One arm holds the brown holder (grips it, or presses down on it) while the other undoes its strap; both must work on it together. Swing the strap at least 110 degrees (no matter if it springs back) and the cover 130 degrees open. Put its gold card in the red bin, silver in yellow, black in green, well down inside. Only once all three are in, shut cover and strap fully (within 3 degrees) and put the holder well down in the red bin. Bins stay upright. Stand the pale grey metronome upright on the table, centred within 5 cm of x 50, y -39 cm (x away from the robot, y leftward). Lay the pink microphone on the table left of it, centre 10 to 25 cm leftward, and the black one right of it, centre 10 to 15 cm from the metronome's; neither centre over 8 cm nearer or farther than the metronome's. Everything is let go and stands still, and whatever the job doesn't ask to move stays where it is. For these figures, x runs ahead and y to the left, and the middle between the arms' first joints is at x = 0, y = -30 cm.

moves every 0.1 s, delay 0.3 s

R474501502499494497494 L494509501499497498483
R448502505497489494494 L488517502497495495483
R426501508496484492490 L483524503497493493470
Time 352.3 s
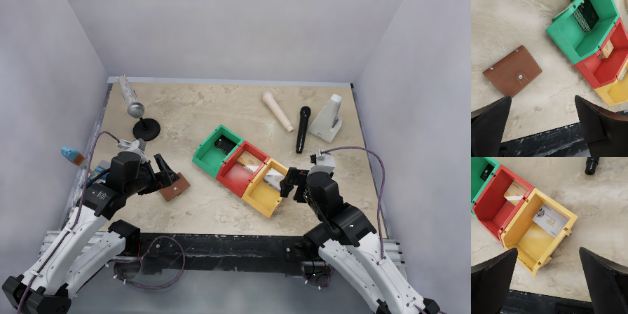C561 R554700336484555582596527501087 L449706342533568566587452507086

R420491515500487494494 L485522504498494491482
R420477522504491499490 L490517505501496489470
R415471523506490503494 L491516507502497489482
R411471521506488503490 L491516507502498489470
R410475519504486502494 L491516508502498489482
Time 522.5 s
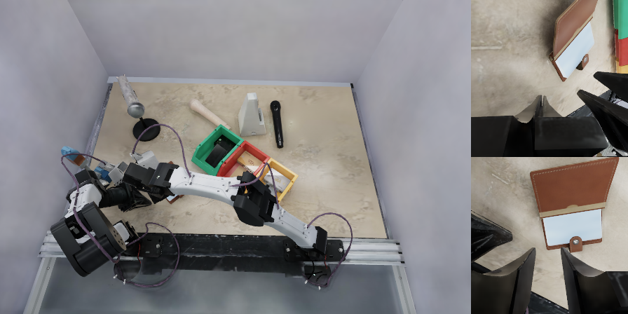C561 R441729337473587541583500555036 L428735334556571544574434513000

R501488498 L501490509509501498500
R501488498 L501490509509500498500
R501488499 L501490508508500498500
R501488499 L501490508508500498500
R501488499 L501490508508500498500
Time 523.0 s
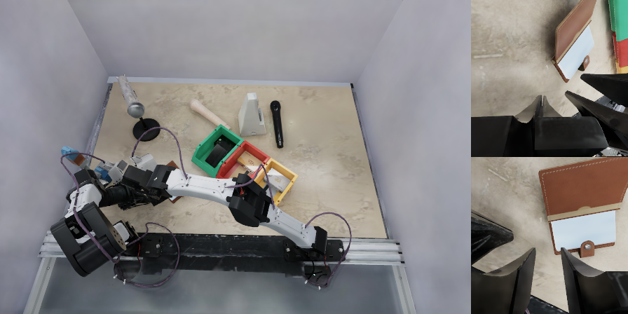C561 R441731337474588540583500555036 L428735335556570545574434511000

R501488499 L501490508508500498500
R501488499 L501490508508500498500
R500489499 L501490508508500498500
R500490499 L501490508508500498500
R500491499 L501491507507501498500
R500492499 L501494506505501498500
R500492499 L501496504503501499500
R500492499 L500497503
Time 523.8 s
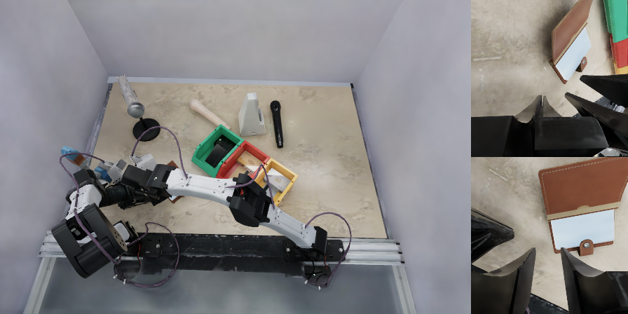C561 R441730337474588540583500555036 L428733336556567548574433509000

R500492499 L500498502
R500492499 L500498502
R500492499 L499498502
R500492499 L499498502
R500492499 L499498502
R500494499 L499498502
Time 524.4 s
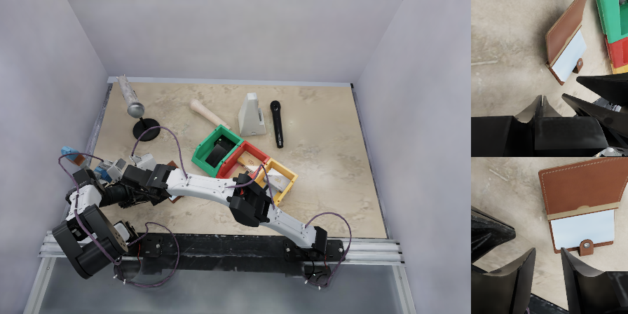C561 R441730337474588540583499555036 L428733336557566549573432507000

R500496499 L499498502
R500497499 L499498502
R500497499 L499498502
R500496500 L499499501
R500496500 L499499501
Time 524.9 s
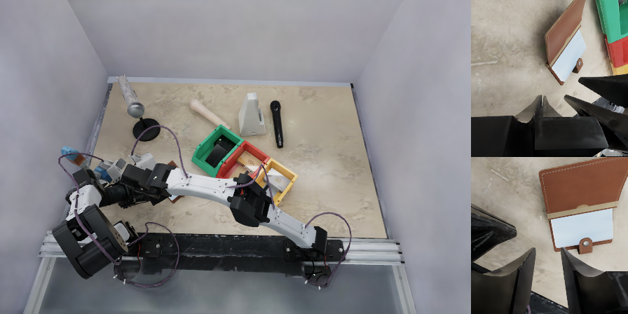C561 R441729336474588540584500555036 L428733336557566549573432506000

R508498504497497498500 L508500504495497496500
R516500509494494496500 L516501507489494491500
R523501514492492493500 L524502510483491487500
R529502518491490491500 L528504510479489485500
R534502522491489490500 L527506510477486484500
R533501521491488491500 L524507509478486486500
R525499514493490493500 L517507507483487490500
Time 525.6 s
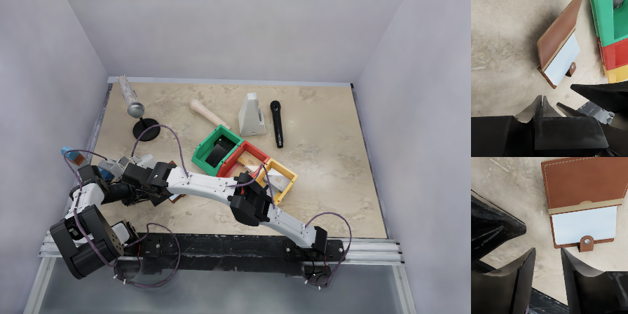C561 R444730337476591532581501559036 L433732339561565545567427515000

R519501508493491494500 L511510505488490494500
R514504505494492494500 L507514504491492497500
R509506504495494496500 L505517503493495498500
R508513506496496496500 L503518502495497500500
R510519506497498495500 L501516502497498501500
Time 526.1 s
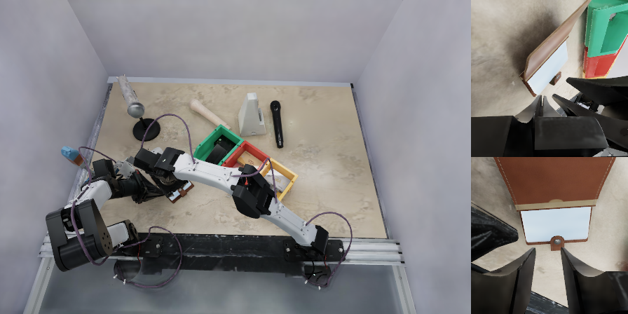C561 R452731341480595523576500565036 L440733341565564541554423534000

R510521506497498495500 L501515502498499502500
R509520506498499495500 L502515501498499502500
R509521506498499496500 L503516500498499502500
R509520506499499496500 L502514498498499502500
R509519507499499496500 L501511498498499503500
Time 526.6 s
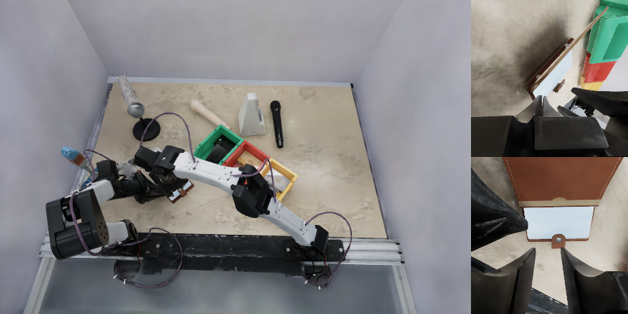C561 R451731341480596519574502567036 L441738343566564540551423538000

R507516507499499497500 L500508499498499503500
R506514508 L501507498498499503500
R506514508 L501508497497499503500
R506514508 L501508496497499503500
R506514508 L500508496497499503500
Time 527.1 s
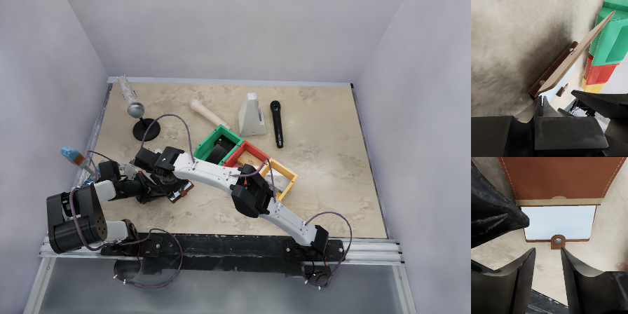C561 R452732341481596519574501567036 L441739343566563541551423537000

R506514508 L500508496497499503500
R506512507 L500508496497499503500
R505511505 L500508496497499503500
R504511503 L500508496497499503500
R504511503 L500508496497499503500
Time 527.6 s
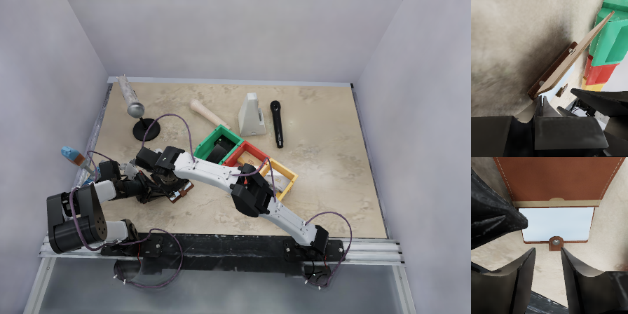C561 R453733342482597519574501567036 L441739343566563541551422537000

R504511503 L500507496497499502500
R504511503 L499506497497499502500
R504511503 L499504498
R504511503 L499504498
R504511503 L499504498
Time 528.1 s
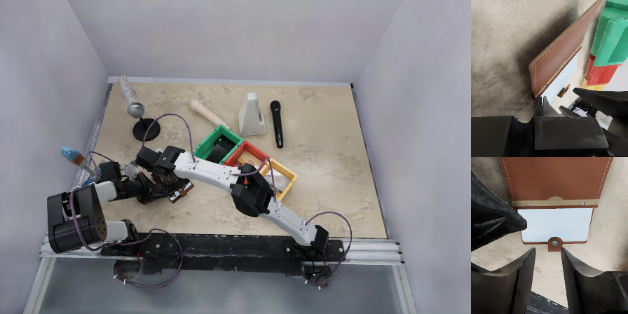C561 R453733342482597519574501567036 L442740343566564540551423538000

R504510503 L499504498
R504509503 L499504498
R504508503 L499504498
R504508503 L499504498
R503507503 L499504498
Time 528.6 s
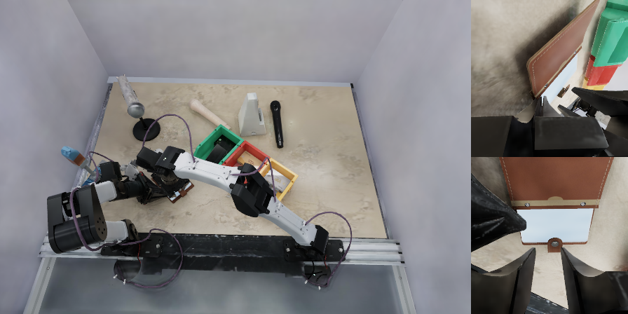C561 R453734342482597518573501568036 L442740343565564540551423539000

R503507504 L499504498
R503506504 L499504498
R503506504 L499503498
R503506503 L499503498
R503506503 L499503498
R503506503 L499503498
R503506504 L499503498
R504505504 L499503498
R504505504500500499506 L499503498
R504504504500500499506 L499503498
R503504503500500499505 L499503498
R502501503 L499503498
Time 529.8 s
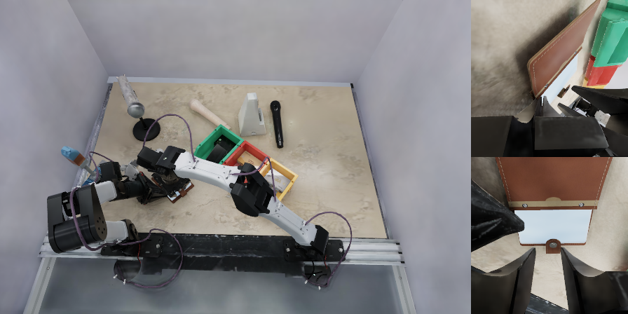C561 R453734342482597518573501568037 L442740343565564540551423539000

R502501503 L499503498
R502501503 L499503498
R502501503 L499503498
R502501502 L499503498
R502501502 L499503498
R501501502 L499503498
R502501502 L499503498
R501501502 L499503498
R501501502 L499504498
R501501502 L499503498
R502501502 L499503498
R502501502 L499503498
R501501502 L499503498
R502501502 L499503498
R502501502 L499503498
R501501502 L499503498
R501500502 L499503498
R501500502 L499503498
R501500502 L499503498
R501500502 L499503498
R501500502 L499503498
R501500502 L499503498
R501500502 L499503498
R501500502 L499503498
L499504498
L499504498
L499503498
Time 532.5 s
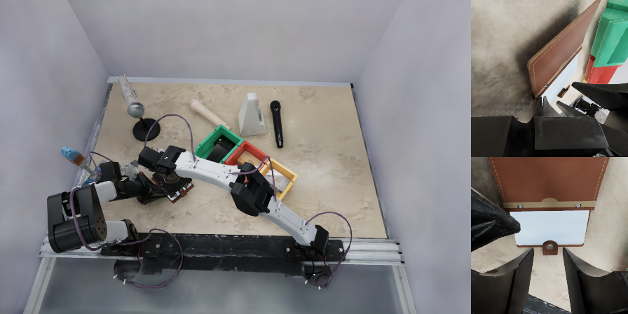C561 R454735343483597518573500568041 L442740343565564540551423539000

L499503498
L499504498
R500500499500500500467 L499503498
R500500499500500500467 L499503498
R500500499500500500476 L499503498
R499500499499500500489 L499504498
R499500499499500500489 L499504498
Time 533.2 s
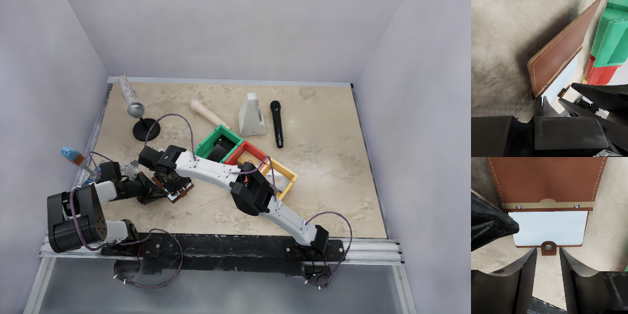C561 R455735343483597518573500568019 L442740343565564540551423539000

R499500499499500500489 L499504498
L499503498
L499503498
L499503498
L499503498
L499503498
L499503498
L499503498
L499503498
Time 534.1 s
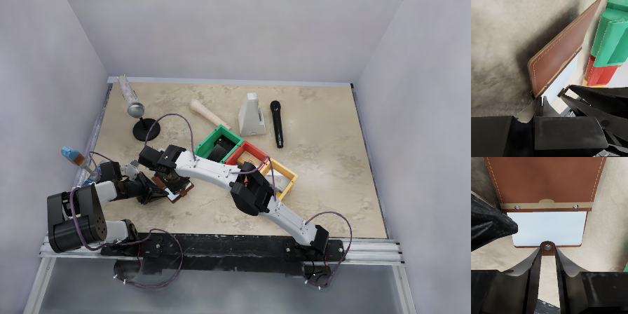C561 R455735343484597518573500568019 L442740343565564540551423539000

R500498499506500506490 L499503498
R501496498511500512490 L499503498
R501496497516500517490 L499503498
R500494499520500519490 L499503498
R500494499521501519490 L499503498
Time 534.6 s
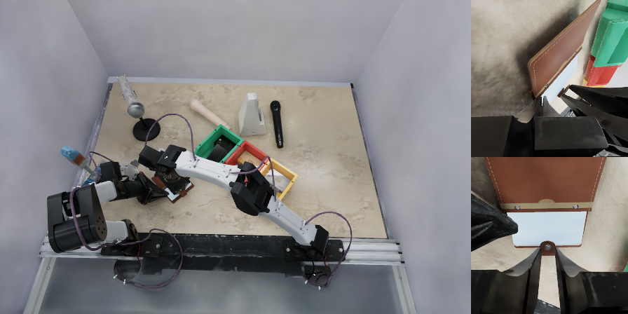C561 R455735343480596520573502568019 L442740343565564540551423539000

R501494499522501519490 L499503498
R502494498522501519490 L499503498
R502494498522501520490 L499503498
R502494498522501520490 L499503498
R501494498522501520490 L499503498
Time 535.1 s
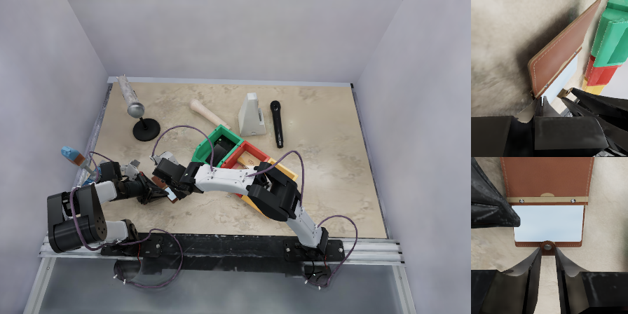C561 R456734342459582540573503569019 L442740343565564540551423539000

R501494498522501520490 L499503498
R501494498523502521490 L499503498
R501494498523502522490 L499503498
R501494498523501522490 L499503498
R501494498523501523490 L499503498
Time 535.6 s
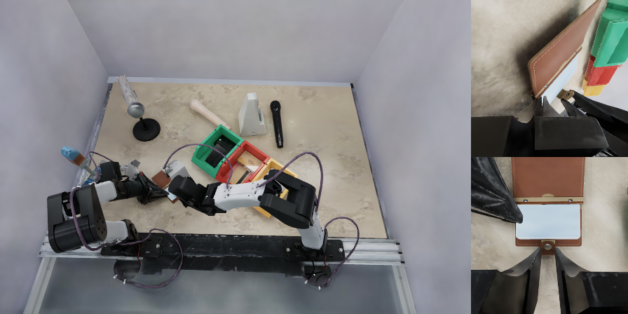C561 R458733340443560557572503569019 L442740343565564540551423539000

R501494498523501523490 L499503498
R501494498523501524490 L498499494502501505500
R501494498522500524490 L496495491505501508500
R500493497516499518490 L494489486509501513500
R502494497509498511490 L494486480510501515500
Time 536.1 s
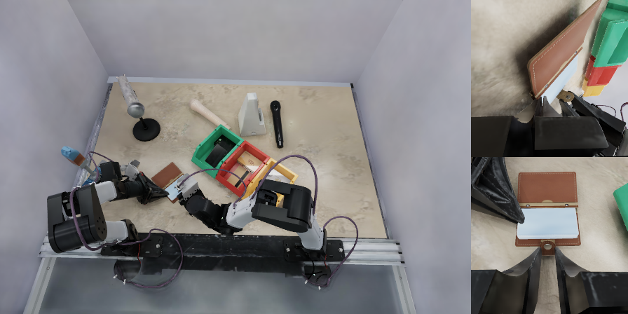C561 R460734338434529570573501568019 L441740343565564540551423539000

R506497497504499504490 L491484487511501516517
R507498496 L489484497512502516517
R507498496 L486487507511502516535
R507498496 L484487515511503515520
R507498496 L484487524510502512527
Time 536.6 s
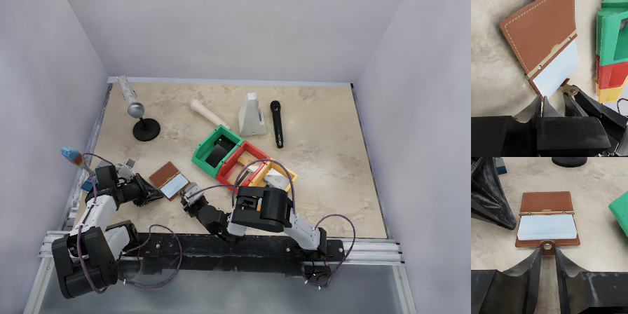C561 R458733339431510572572502569019 L437735340550569553567431527016

R507498496 L485485530510502508514
R506498497 L487485531510502505510
R503498497 L491486526509503503500
R501498498 L492485525510502502513
R500498498 L492487522509502502513
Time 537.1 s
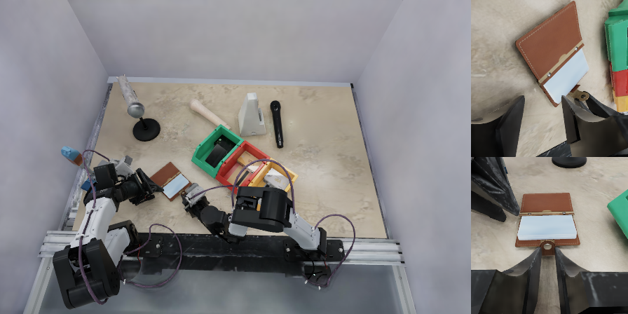C561 R460733338431509572572502569019 L433736343541573554576439525049

R500498498 L491488523508501502510
R500498498 L491491521507501502500
R500498498 L491491521507501502500
R500498498 L491492519506501502500
R500498498 L491493517505500502500
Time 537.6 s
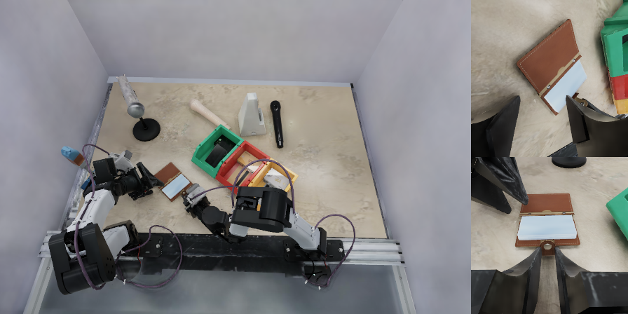C561 R460733338431509571572502570019 L432735348542572555576439521061

R500498498 L492493514505500502500
R500498498 L492493512505500502500
R500498499 L493493510505500502500
R499498499 L493493510505500502500
L493493510505500502500
